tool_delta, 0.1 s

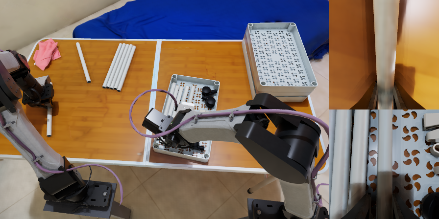R 27 714 325, 13 85 51, 97 -1 -24, 22. L -493 717 440, 0 100 -1, 97 0 24, 15. Camera 731, -4 87 50, 100 5 0

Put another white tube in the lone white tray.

R513500476500499499499 L496502506499499501485
